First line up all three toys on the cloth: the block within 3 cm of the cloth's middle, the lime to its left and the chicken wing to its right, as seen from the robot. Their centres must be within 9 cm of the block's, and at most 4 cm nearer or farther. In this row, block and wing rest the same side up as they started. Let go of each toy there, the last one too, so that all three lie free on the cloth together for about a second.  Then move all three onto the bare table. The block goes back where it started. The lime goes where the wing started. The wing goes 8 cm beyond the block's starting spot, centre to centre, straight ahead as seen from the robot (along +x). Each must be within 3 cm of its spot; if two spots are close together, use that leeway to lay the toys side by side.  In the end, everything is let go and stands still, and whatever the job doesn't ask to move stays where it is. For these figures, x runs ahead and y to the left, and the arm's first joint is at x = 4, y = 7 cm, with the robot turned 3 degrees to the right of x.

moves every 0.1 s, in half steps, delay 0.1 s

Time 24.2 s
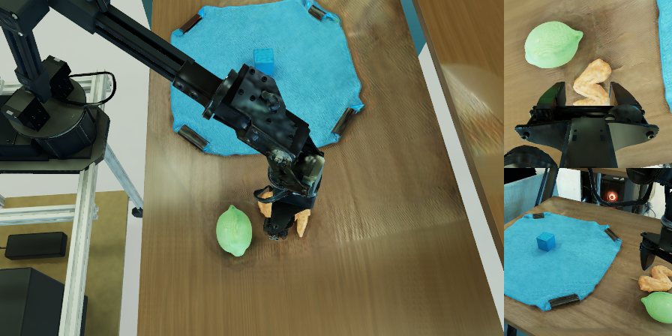C563 R506628296502600498527501596055

R493520500502506504500
R493520500502504504500
R493522500
R493524500
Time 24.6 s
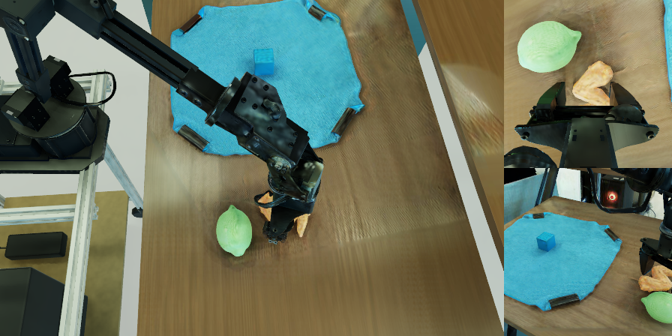C563 R506631296502600498529501596055

R493522500
R493516500
R493510500
R493508500
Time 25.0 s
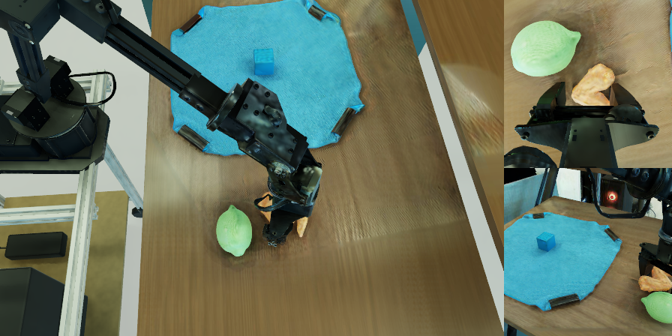C563 R506633296501600498529501596055

R493508500
R494508501
R493508500
R493508500
R494508501
R494508501
R493508500
R493508500
R493508500
R494508499
R493508500503504502494
R493508500503504502494
R493508500502504504488
R494508501502504504488
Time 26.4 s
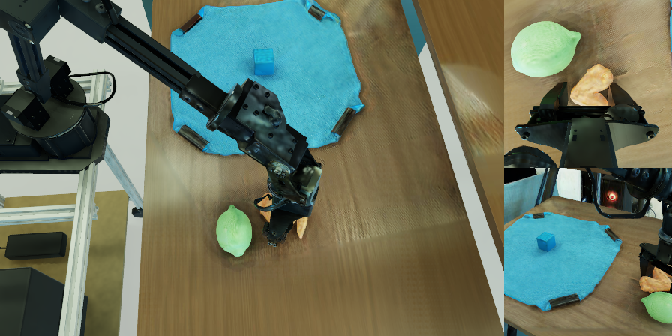C563 R506633296501600498529501596048

R494508501503504502488
R493506500502502501488
R494508499501502503488
R494508499502504504494
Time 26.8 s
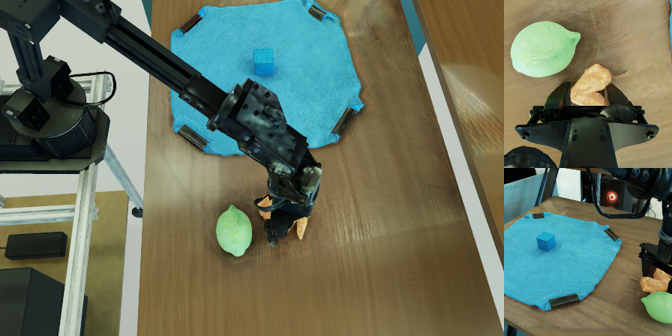C563 R506633296501600498529501596041

R493508500503504502494
R493508500503502502494
R494506501501502503504
R493508500
R494508499
R494508501
R494508501
R494506499
R493506500
R494508501
R494508501
R494508499
R494508501
R494508501
R493490500
R494472501
R495446504502500501500
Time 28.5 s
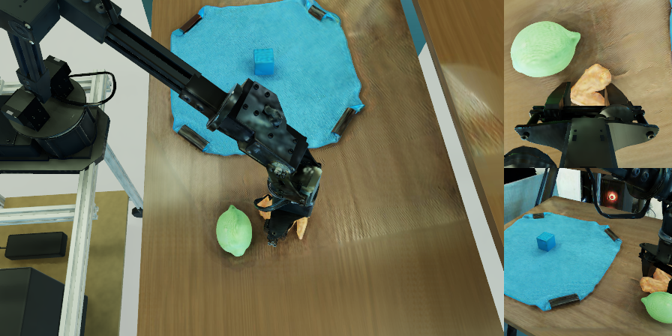C563 R505633296500600499529501596041

R495428508
R495438535501494498500
R494462560499488497500
R495478572500486500500
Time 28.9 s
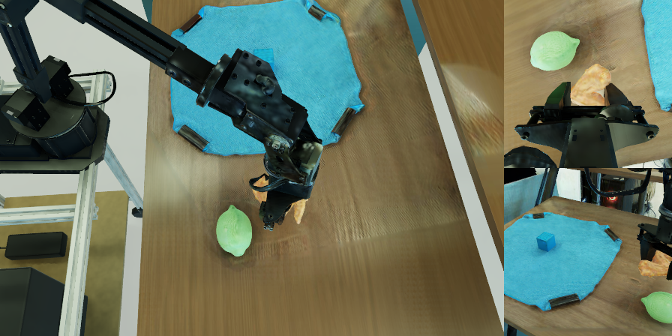C563 R504622299500600499527501596041

R493488580501484503500
R493494580502484501500
R490496581502484501500
R490498581502484501500
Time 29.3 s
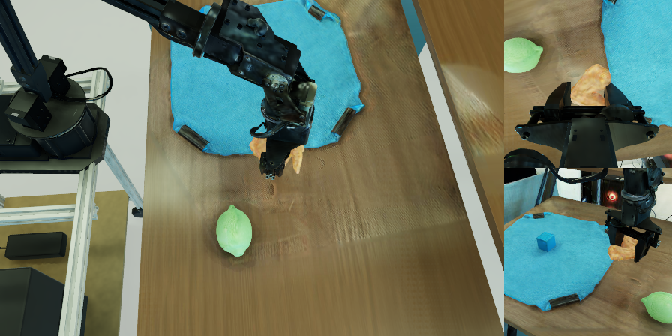C563 R503620314500600500517500599041

R492500582500484500500
R493502571500486500500
R492510570502486501500
R490520569500486500500
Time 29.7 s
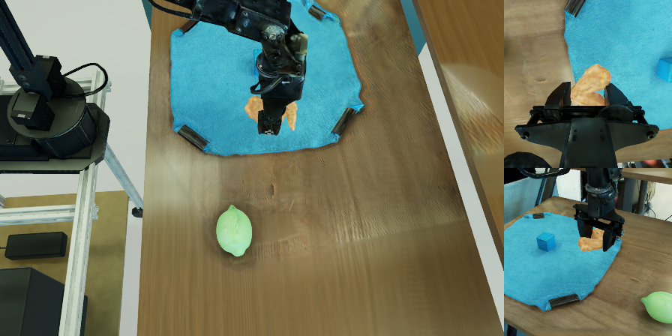C563 R502620328500600500507500600041

R492518551499488502500
R493522542501488503500
R493530534501492503500
R490532527501494503500
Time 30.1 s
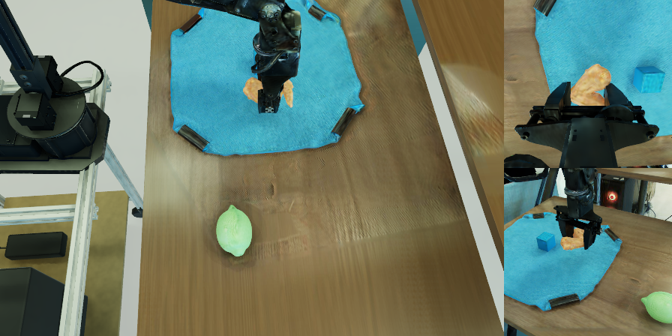C563 R502623338502600501500499600041

R492532516499494502500
R492532509500496504500
R492530505499496506500
R493526503500496504500
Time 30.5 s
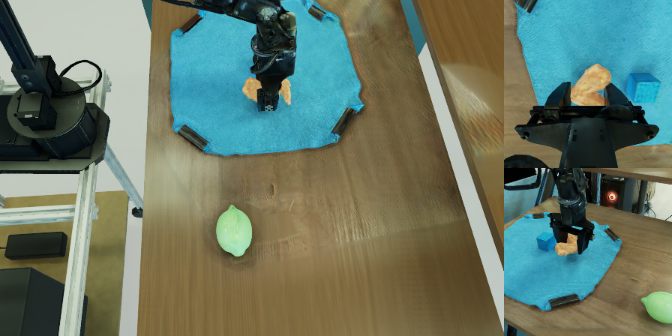C563 R502628341502600501496499600041

R493522503
R493520500
R493520500
R493524500
